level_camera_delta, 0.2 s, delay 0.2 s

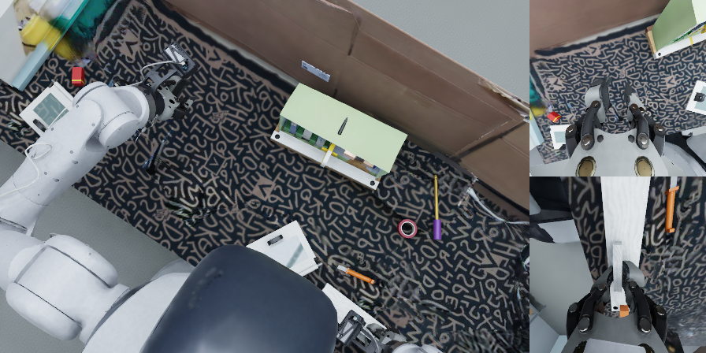R 240 1187 -166, -20 97 16, 60 0 80, 13. L -168 1054 357, 45 79 42, 68 0 -74, 21. Camera 1272, 0 99 17, 100 0 0

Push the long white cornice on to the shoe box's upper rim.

R486461554500497501487 L500500500500500500501
